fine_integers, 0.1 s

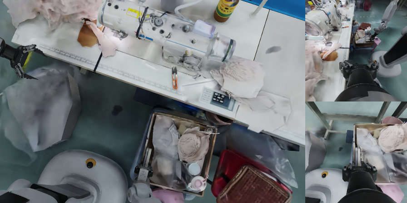R 269 -321 -267, 40 5 -92, 10 -99 -1, 28. L 510 202 131, 0 -60 -80, -100 0 0, 96. Camera 381 -317 1211, 14 5 -99, 33 -94 0
26862,-32124,-26678,-30421,-1494,-6320,2764,51044,20228,13106,18497,-18504,6121,9630

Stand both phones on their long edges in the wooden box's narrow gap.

26645,-32389,-27766,-30488,-1555,-6270,0,51048,20231,13106,18500,-18499,6122,9682
